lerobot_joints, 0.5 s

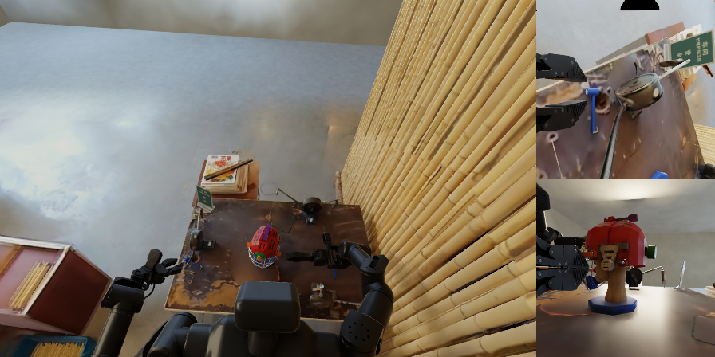R joints -62 -38 100 -45 -111 50 78, 429 -103 95, -4 100 1, 0 1 -100, 0. L joints 37 46 33 -117 26 40 -36, 383 427 56, 61 -28 -74, -45 -89 -4, 31. Camera -99 -3 1261, 66 1 -75, 5 -100 2
{"right_j1.pos": -61.9, "right_j2.pos": -37.5, "right_j3.pos": 100.4, "right_j4.pos": -44.9, "right_j5.pos": -111.1, "right_j6.pos": 50.4, "right_j7.pos": 78.1, "right_grip.pos": 0, "left_j1.pos": 37.0, "left_j2.pos": 46.0, "left_j3.pos": 32.7, "left_j4.pos": -117.1, "left_j5.pos": 26.5, "left_j6.pos": 39.8, "left_j7.pos": -36.1, "left_grip.pos": 29}

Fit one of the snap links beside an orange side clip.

{"right_j1.pos": -68.4, "right_j2.pos": -37.4, "right_j3.pos": 104.2, "right_j4.pos": -44.4, "right_j5.pos": -101.1, "right_j6.pos": 50.6, "right_j7.pos": 80.3, "right_grip.pos": 30, "left_j1.pos": 30.3, "left_j2.pos": 46.8, "left_j3.pos": 24.1, "left_j4.pos": -111.8, "left_j5.pos": 25.3, "left_j6.pos": 37.2, "left_j7.pos": -33.0, "left_grip.pos": 29}
